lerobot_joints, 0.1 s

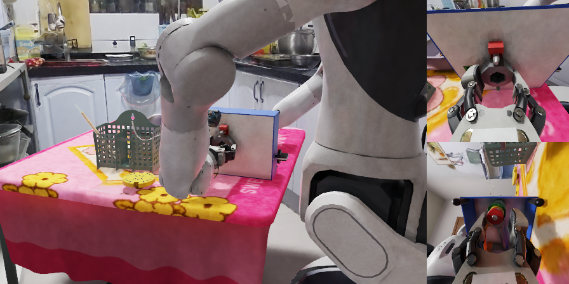R joints -46 -54 3 -48 79 -40 63, 447 -79 86, 22 97 7, -3 7 -100, 46. L joints 38 -60 26 -67 42 -14 56, 370 12 89, 19 -98 0, -98 -19 0, 61. Camera -159 890 395, 52 -81 -28, -84 -54 0
{"right_j1.pos": -46.5, "right_j2.pos": -54.2, "right_j3.pos": 2.9, "right_j4.pos": -48.2, "right_j5.pos": 78.6, "right_j6.pos": -40.2, "right_j7.pos": 62.7, "right_grip.pos": 37, "left_j1.pos": 37.8, "left_j2.pos": -59.7, "left_j3.pos": 25.6, "left_j4.pos": -67.1, "left_j5.pos": 41.9, "left_j6.pos": -13.9, "left_j7.pos": 56.2, "left_grip.pos": 49}

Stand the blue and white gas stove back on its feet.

{"right_j1.pos": -46.5, "right_j2.pos": -53.9, "right_j3.pos": 3.1, "right_j4.pos": -48.5, "right_j5.pos": 78.5, "right_j6.pos": -40.0, "right_j7.pos": 62.4, "right_grip.pos": 38, "left_j1.pos": 37.8, "left_j2.pos": -59.7, "left_j3.pos": 25.6, "left_j4.pos": -67.1, "left_j5.pos": 41.9, "left_j6.pos": -13.9, "left_j7.pos": 56.2, "left_grip.pos": 16}
